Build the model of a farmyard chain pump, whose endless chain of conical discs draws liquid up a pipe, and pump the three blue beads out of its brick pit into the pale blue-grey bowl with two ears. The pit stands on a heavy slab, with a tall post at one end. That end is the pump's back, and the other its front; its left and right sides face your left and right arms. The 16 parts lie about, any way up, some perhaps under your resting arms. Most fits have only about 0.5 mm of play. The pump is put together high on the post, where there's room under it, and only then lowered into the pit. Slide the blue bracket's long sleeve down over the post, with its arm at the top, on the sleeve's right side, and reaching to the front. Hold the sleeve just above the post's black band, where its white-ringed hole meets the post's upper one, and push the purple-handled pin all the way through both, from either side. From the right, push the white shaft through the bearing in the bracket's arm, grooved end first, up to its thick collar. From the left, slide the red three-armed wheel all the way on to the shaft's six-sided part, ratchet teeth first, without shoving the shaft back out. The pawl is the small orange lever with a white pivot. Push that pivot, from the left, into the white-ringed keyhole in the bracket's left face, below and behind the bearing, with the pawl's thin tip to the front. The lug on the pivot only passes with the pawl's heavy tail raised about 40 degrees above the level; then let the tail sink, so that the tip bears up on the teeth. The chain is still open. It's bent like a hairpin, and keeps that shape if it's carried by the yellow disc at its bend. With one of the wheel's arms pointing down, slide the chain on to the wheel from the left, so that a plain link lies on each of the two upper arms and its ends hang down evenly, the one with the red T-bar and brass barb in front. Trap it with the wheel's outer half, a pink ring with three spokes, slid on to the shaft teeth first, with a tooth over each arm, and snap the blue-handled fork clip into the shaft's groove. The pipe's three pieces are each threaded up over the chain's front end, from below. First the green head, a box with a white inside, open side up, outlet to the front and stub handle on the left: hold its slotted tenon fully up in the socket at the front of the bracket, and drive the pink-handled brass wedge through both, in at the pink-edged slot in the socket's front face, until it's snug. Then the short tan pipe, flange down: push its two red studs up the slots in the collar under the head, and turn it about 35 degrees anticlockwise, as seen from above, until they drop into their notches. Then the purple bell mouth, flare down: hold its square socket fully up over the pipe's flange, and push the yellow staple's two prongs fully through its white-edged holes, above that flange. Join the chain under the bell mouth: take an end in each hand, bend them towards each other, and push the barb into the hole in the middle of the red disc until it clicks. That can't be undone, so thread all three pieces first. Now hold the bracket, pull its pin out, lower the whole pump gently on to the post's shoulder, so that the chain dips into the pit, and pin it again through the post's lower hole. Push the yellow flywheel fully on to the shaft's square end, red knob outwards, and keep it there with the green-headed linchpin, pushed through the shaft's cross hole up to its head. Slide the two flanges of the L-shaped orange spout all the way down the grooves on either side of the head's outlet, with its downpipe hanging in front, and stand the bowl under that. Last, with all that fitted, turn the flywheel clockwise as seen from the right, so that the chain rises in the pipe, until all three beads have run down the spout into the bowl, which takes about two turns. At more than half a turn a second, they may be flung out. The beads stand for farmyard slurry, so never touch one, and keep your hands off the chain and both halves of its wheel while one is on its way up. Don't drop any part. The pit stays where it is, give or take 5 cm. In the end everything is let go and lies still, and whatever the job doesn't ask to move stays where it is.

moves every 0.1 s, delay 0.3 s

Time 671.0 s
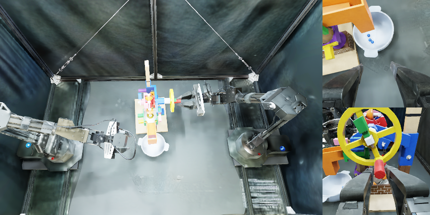C565 R518713358401499485485502599015 L464728312564576508490519402044

R500499501500500500535
R500499501500500500535
R500499500500500500524
R500499501500500500506
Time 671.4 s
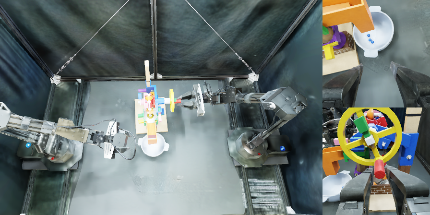C565 R518713357401499484484502599020 L464728312564576508490519402044

R507500501
R515500502
R524500503
R528499505
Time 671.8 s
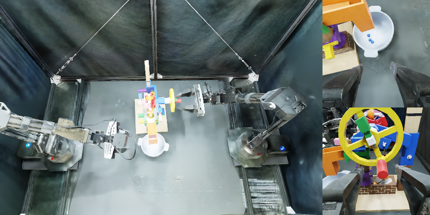C565 R518713357401499484484502599049 L464728312564576508490519402044

R526498505
R517498503
R513499502
R513500501
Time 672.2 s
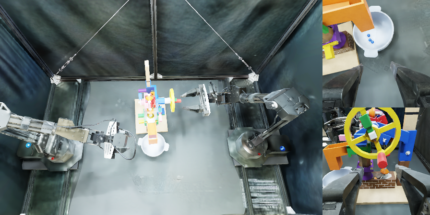C565 R524714357401499483483502599049 L464728312564576508490519402044

R514499503
R512499503
R511499502
R510500502
